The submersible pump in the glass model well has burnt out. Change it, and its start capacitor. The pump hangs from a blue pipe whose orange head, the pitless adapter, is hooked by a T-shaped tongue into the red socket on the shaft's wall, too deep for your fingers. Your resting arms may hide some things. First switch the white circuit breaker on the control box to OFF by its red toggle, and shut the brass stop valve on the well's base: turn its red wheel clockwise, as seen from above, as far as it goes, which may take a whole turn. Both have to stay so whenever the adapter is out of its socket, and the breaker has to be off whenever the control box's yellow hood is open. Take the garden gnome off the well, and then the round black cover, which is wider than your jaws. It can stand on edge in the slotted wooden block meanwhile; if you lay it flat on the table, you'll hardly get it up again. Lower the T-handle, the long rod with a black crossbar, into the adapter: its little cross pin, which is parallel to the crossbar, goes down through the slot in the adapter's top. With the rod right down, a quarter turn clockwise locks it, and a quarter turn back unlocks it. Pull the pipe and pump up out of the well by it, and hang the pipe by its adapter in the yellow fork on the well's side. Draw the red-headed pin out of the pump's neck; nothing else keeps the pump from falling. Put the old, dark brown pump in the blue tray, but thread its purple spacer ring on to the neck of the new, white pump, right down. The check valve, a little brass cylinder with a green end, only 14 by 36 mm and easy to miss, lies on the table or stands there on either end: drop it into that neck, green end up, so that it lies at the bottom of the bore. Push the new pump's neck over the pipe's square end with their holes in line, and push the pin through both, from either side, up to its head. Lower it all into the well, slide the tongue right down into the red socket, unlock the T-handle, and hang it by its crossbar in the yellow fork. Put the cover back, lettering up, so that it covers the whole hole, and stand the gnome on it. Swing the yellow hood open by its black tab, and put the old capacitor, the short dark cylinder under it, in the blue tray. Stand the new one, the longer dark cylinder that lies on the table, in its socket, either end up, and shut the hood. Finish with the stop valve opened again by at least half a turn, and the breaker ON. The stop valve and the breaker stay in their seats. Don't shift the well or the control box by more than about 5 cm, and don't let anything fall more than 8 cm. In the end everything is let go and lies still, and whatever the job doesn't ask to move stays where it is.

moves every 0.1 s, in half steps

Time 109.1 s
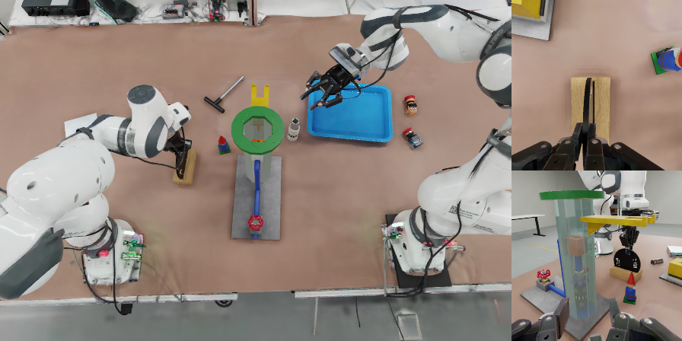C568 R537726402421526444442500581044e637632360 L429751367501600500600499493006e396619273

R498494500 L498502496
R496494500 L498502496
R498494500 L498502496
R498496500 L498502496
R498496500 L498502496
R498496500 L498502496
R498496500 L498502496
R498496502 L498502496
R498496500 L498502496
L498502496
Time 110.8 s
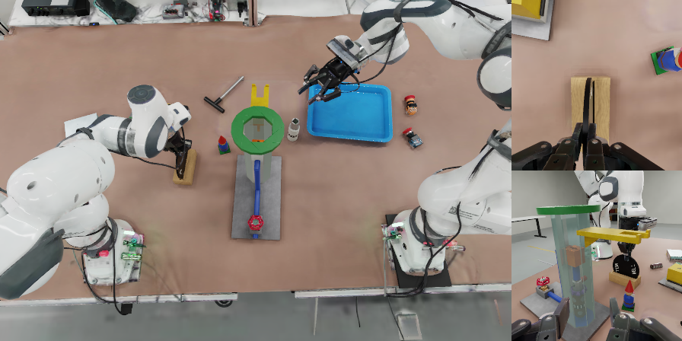C568 R533716403423527443441501580044e635629356 L429751367501600500600499493006e396619273

R421322519521478465500e430458439 L498502496
R414294499528476459500e427456427 L498502496
R415272477532478455500e429456419 L498502496
R422256451534482455500e439460416 L498502496
R433252429536488457500e451466416 L498502496
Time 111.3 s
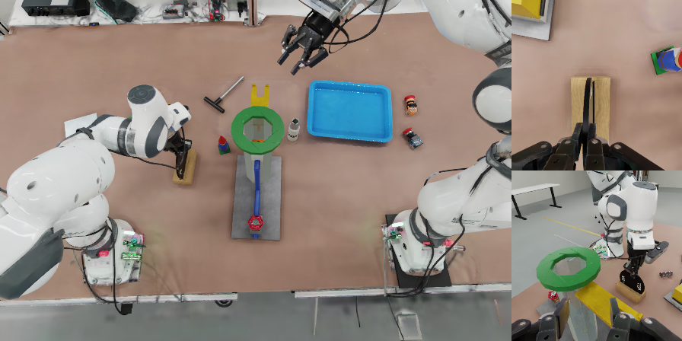C568 R515673397439551439431504572044e623620341 L429751367501600500600499493006e396619273

R449256412537492461500e463472421 L498502496
R466272403537498465500e473478429 L498502496
R482294401535502471500e482484439 L498502496
R495328412529506479500e490490456 L498502496
R504370436523506483500e493494472 L498502496
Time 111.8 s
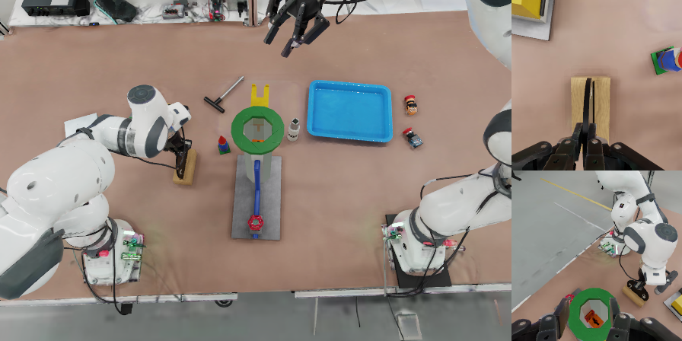C568 R507629371451572451430501572044e619615323 L429751367501600500600499493006e396619273

R509420470516506489500e494500494 L498502496
R508466506508504490500e493504514 L498502496
R505498528504504494500 L498502496
R505512538500504494500 L498502496
R503514538500504494500 L498502496
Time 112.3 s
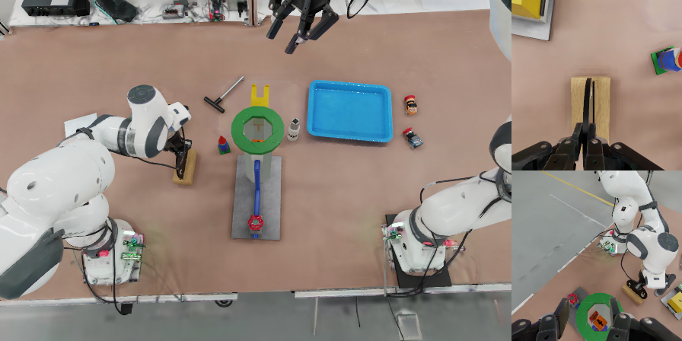C568 R509620365451575456431499573044e620614319 L429751367501600500600499493006e396619273

R501514534500502494500 L498502496
R499514532 L498502496
R499514532 L498502496
R497514534 L498502496
R497514534 L498502496
R495510528 L498502496
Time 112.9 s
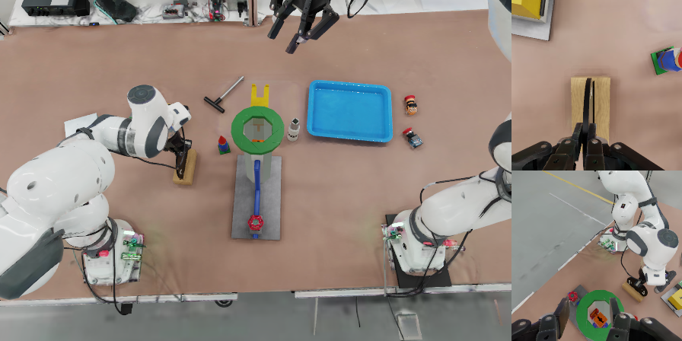C568 R509621366452576456431500573044e620614320 L429751367501600500600499493006e396619273

R495504524 L498502496
R495502524 L498502496
R497500522 L498502496
R497500522 L498502496
R497500522 L498502496
R497500522 L498502496
R497500522 L498502496
R495500520 L498502496
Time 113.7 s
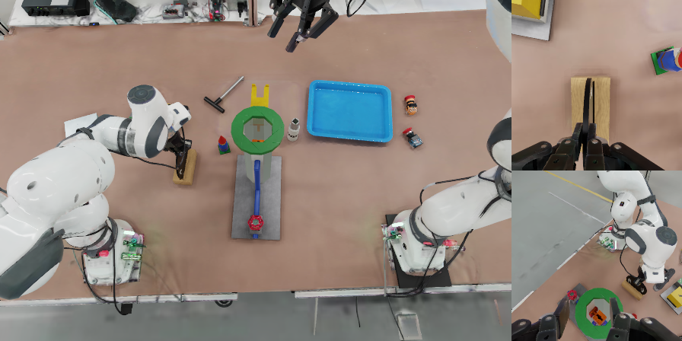C568 R509622368453577456432500573044e619614321 L429751367501600500600499493006e396619273

R495500514 L498502496
R496500508 L498502496
R498500504 L498502496
L498502496
L498502496
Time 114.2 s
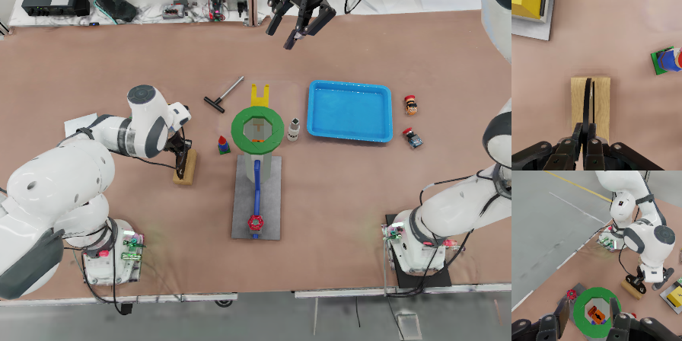C568 R508622369453576456432500573044e618615323 L429751367501600500600499493006e396619273

L498502496498500502534
L498502496498500502534
L496502496498500502533
L494500500500500502521
L490496502500500502510
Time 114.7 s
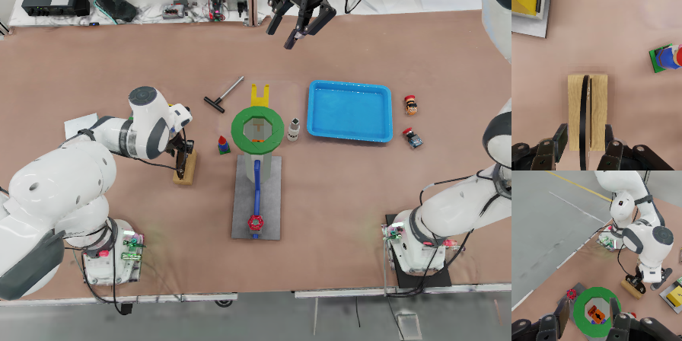C568 R508622369453577456432500573044e618615323 L430752366502600500600498494040e396619273

L490496504
L490496504
L488496504
L488496504
L488496504
L488496504
L488496504
L490462504
L490428504
L495422518500504504500
L501426528504508504500
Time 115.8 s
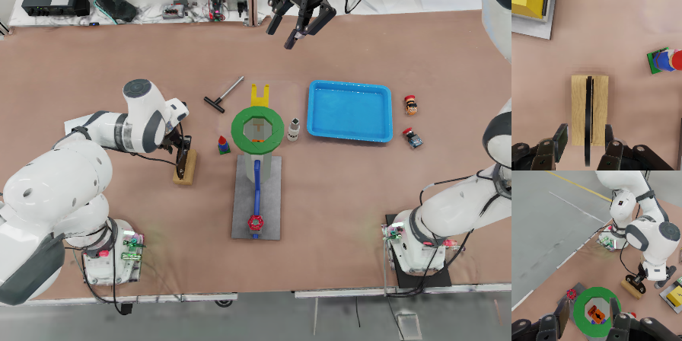C568 R508622370453577456432500573044e618615323 L429746368503600499600497495040e396620270

L503444532504510506500
L499460528502510506500
L495468526500508506500
L493472524498508506500
L493474524498506506500
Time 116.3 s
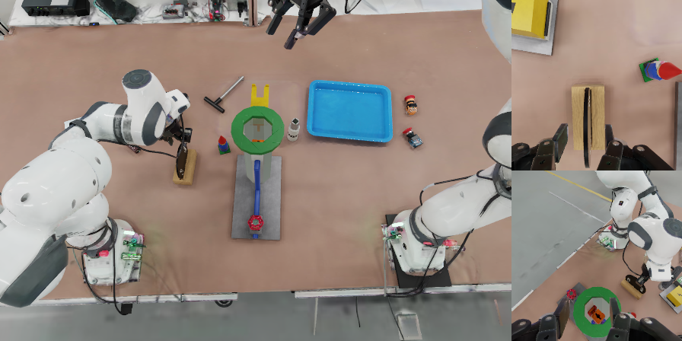C568 R508622370453577456432500573044e618615323 L430741372503600501600497491040e397621269

L495476522496506506500
L497478522496506504500
L499480518496506504500
L500486512496506504500
L500490508494506504500
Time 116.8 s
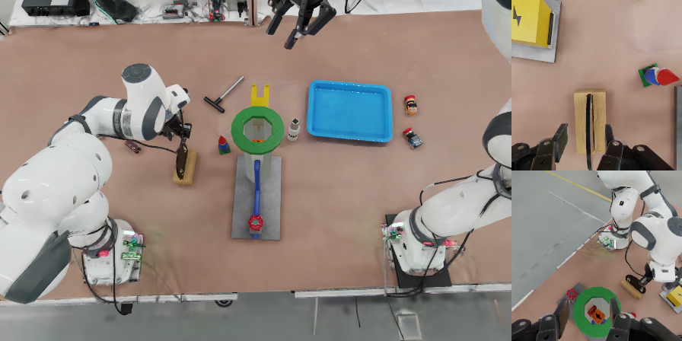C568 R508622370453577456432500573044e618615323 L430739375502600502599498490040e398621270

L498492504494504504500
L498492504494504504500
L500492504494504504500
L500492504494504504500
L500492504494504504500
L500494504494504504500
L500494504494504502500
L502494504
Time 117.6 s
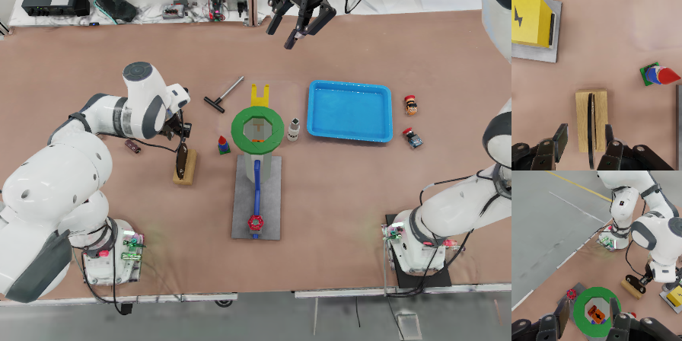C568 R508622370453577456432500573044e618615323 L430738375501600502599499489040e398621270

L502496504
L502498502
L502498502
L502498502
L502498502
L502496502
L502496504
L504498502
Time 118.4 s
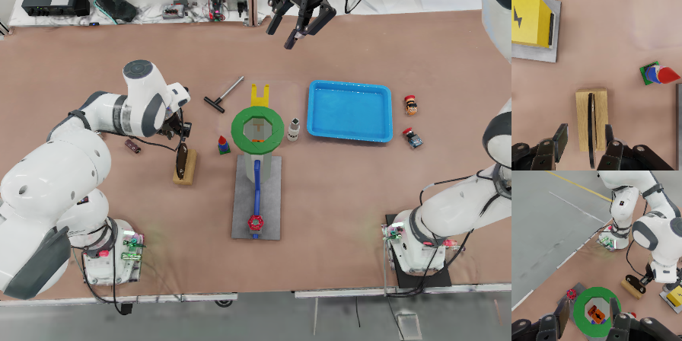C568 R508622370453577456432500573044e618615323 L430738375501600500599499488040e398620272

hold
hold
hold
L506494502e496496506
L524486509498506498500e487490520
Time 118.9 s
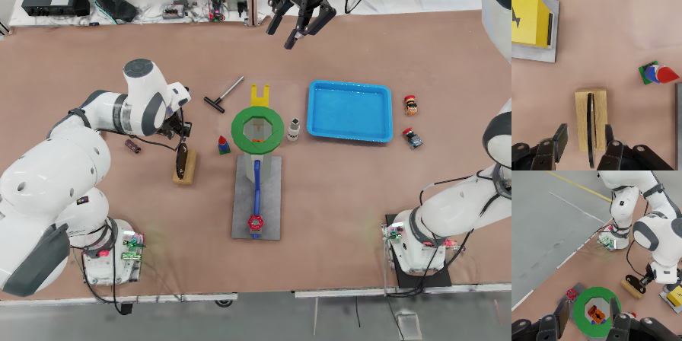C568 R508622370453577456432500573044e618615323 L430738376501600500599499487040e397620273

L549472518498514494500e474480541
L579458529496522490500e459470569
L607446538495528484500e446462598
L624438553493534480500e435460630
L632436569491536478500e432464660
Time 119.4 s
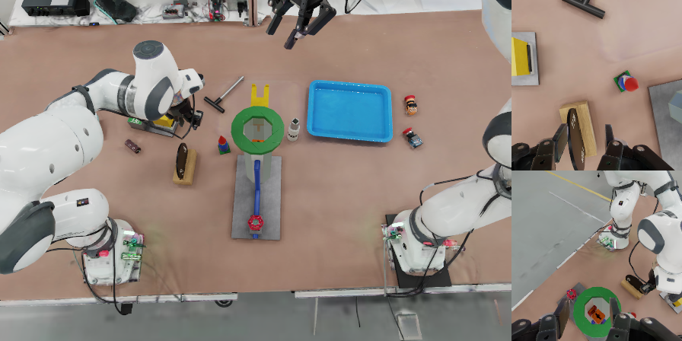C568 R508622370453577456432500573044e618615323 L443727384505600501596495471040e391616284

L631444589489536476500e433476688
L626458609489534478500e442494710
L615480628491532480500e454516724
L603510644491528484500e470542731
L590544653492526490500e490568728
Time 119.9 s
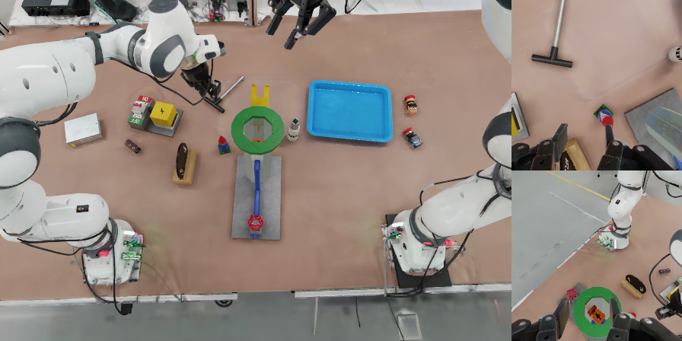C568 R508622370453577456432500573044e618615323 L459720407514599498587486452040e382616317

L576574659494522496500e508592718
L564602656496518500500e525610701
L555624646500516506500e540624678
L543636632502514510500e549630650
L536638613503512514500e554628622
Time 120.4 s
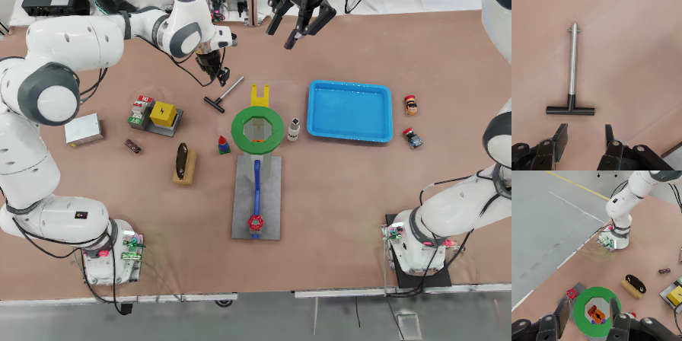C568 R508622370453577456432500573044e618615323 L461743437509600497581491442040e384634351

L531628595503510514500e557620596
L527608575505508514500e553606572
L528580555506506512500e546584548
L531544535504504508500e537558527
L533512517e526530511
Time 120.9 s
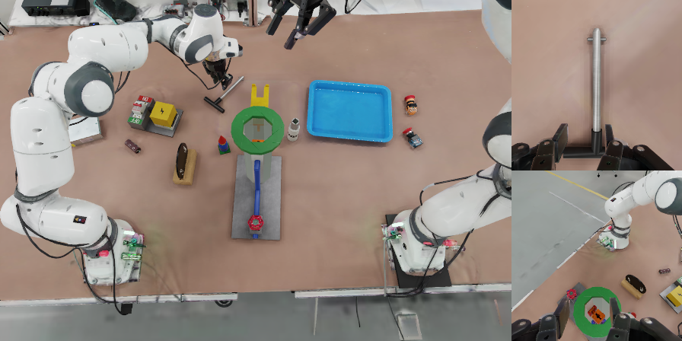C568 R508622370453577456432500573044e618615323 L459765449500600498578499437040e390651364

L534488505
L534478499
L532478495
L532480493
L532482491
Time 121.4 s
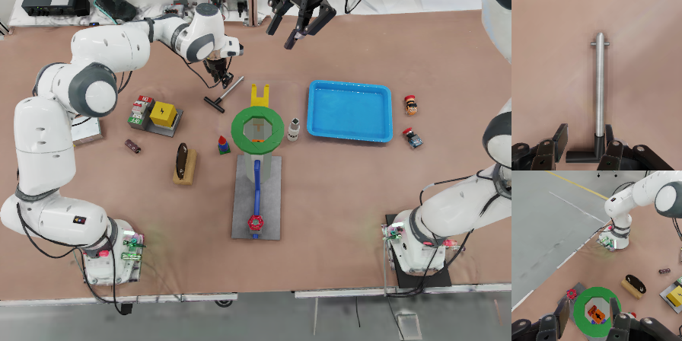C568 R508622370453577456432500573044e618615323 L460765451500600498578499437040e391653365

L532484491
L532484491
L532484491
L532484491
L532484491
L530484491
L520488493
L508492494
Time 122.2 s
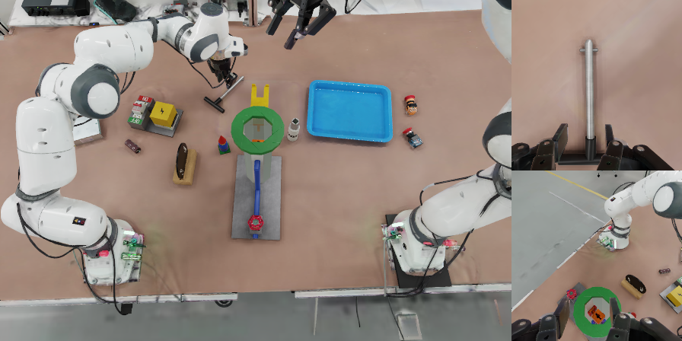C568 R508622370453577456432500573044e618615323 L464764450500600499577500436040e393653364

L500496498
L496496498
L496496498
L496496498
L496496498
L496496498
L496496498
L496496498
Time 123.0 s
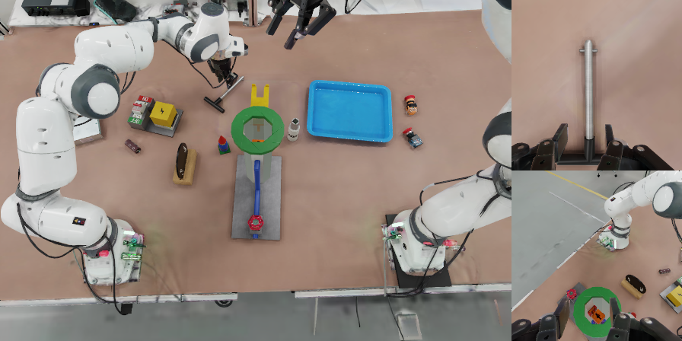C568 R508622370453577456432500573044e618615323 L464763450500600499578500437040e393653364

L496496498
L498496498
L498496498
L500496498
L500496496
L500520496
L498542496
L498544496
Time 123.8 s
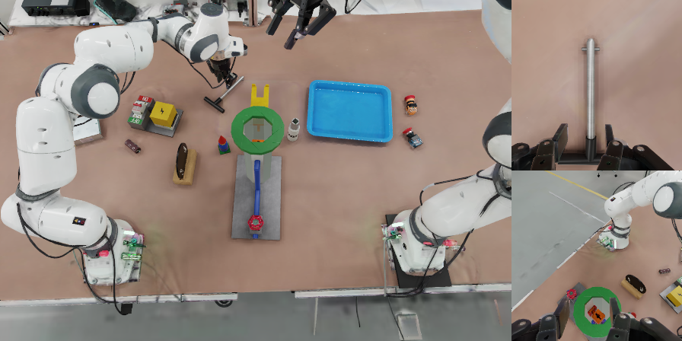C568 R508622370453577456432500573044e618615323 L463765450499600499578500438040e393653364

L502556498
L506558500
L510558502
L510546502
L512540504
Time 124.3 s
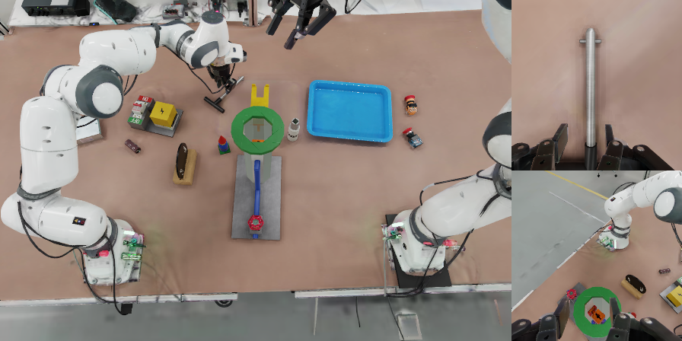C568 R508622370453577456432500573044e618615323 L462772449499600498578499438040e393656366

L512536504
L512534504
L512534506
L512536506
L512536506
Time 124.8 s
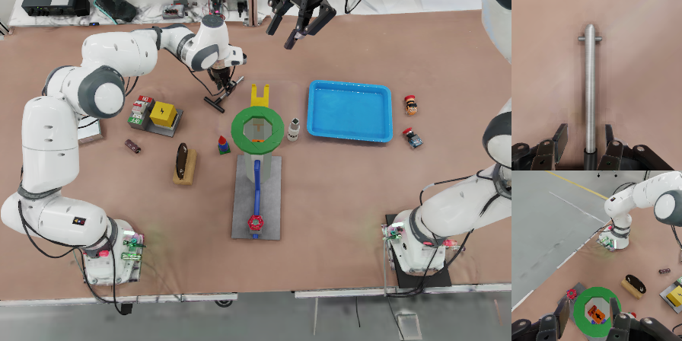C568 R508622370453577456432500573044e618615323 L462775449499600498578499438040e393658367

L512532506
L514526507
L514520507
L514516507506502498500
L514516507506502498500
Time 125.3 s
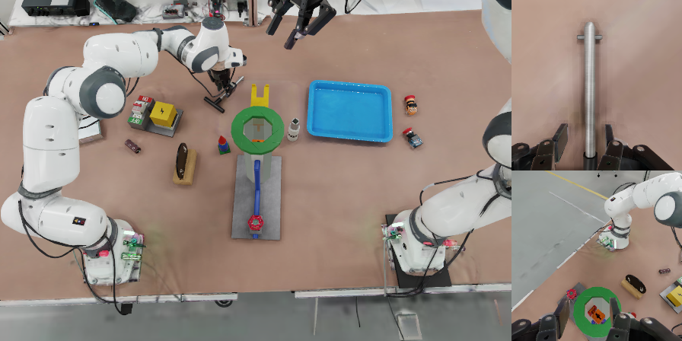C568 R508622370453577456432500573044e618615323 L462777449499600498578499438040e394659367

L514516507
L512516504
L512516504
L510516504
L510516504
L510516504
L512516504
L512516504
L510514500
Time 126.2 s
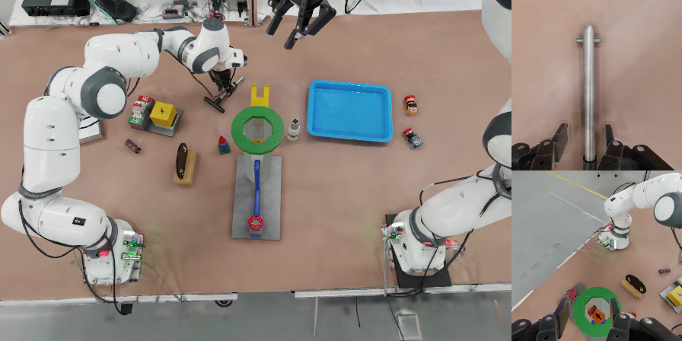C568 R508622370453577456432500573044e618615323 L463777450499600499578500437040e394659367

L508512500
L506510502
L506510502
L506510502
L506510502
L506510502
L506510500
L504508498
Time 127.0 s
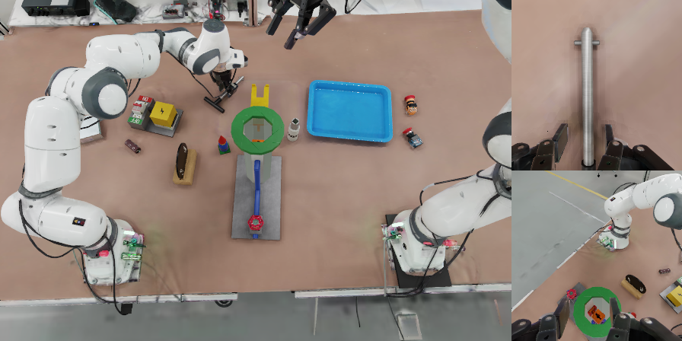C568 R508622370453577456432500573044e618615323 L463779450500600500578500437040e394660367

L502504498
hold
hold
hold
hold
L498498500500500500460
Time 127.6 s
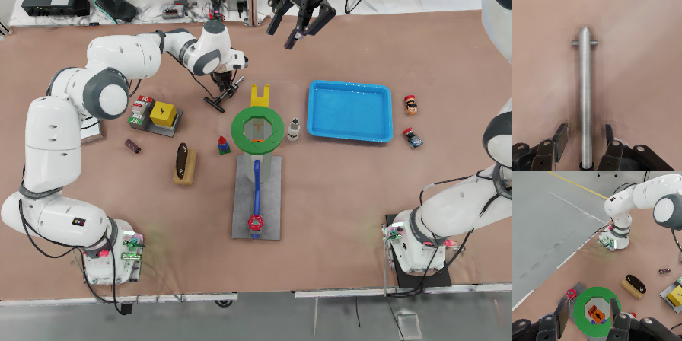C568 R508622370453577456432500573044e618615323 L464779450500600500578500437039e395660367

L498498500500500500460
L498498500500500500462
L498498500500500500477
L500498500500500500489
L500498500500500500489
L500498500500500500489
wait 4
L498464500
L498430498
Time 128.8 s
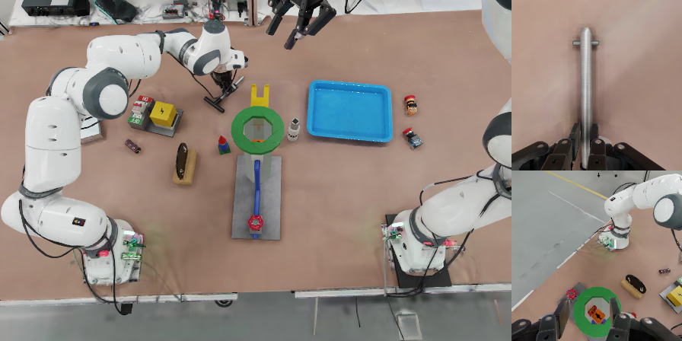C568 R508622369453577456432500573044e618615323 L464778450500600501578500437012e394659367

L495388482490494500490
L487356460480488499490
L480344433466480499490
L475342417458476496490
L475350409452472494490
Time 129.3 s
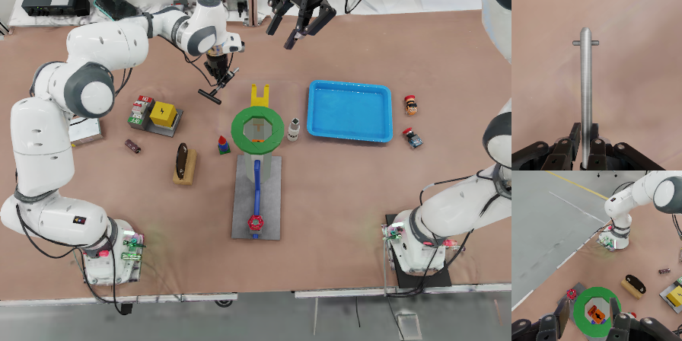C568 R508622369453577456432500573044e618615323 L461755443499599488584494445012e391649363

L479358405452472494490
L483362405450470492490
L487362405450470492490
L489358406450472490490
L491354408452472490490
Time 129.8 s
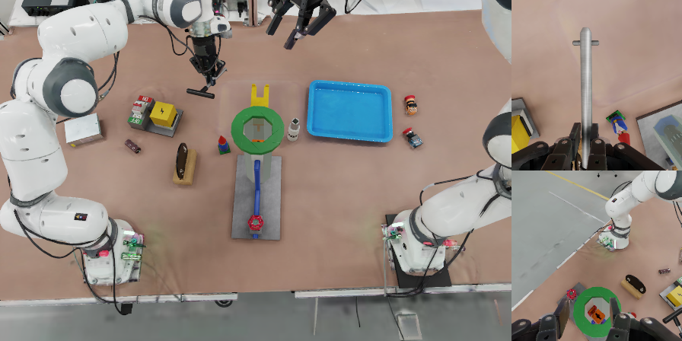C568 R508622369453577456432500573044e618615323 L455732427504592461592481467012e386642359

L491352410452472490490
L491350410452472490490
L493348408452472490490
L495348410452472488490
L505350410452472488490
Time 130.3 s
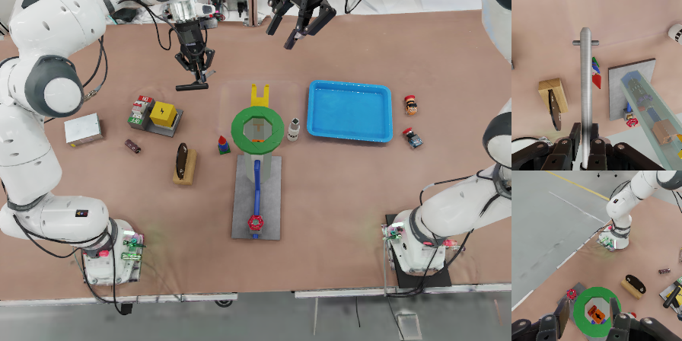C568 R508622369453577456432500573044e618615323 L452708412516577439596474492012e381637355

L513350410452472488490
L527352411452472490490
L539354411454472490490
L553358410454474490490
L563362408454474490490
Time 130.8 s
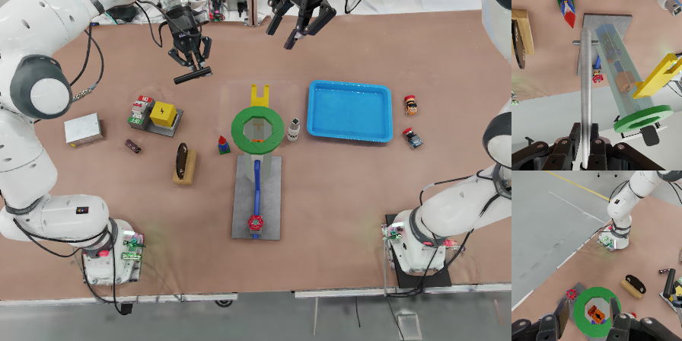C568 R508622369453577456432500573044e618615323 L458684398531557424595474519012e377633351

L569366406454474490490
L571368407454472490490
L571372407454472490490
L569376408454472492490
L569400414460472493490
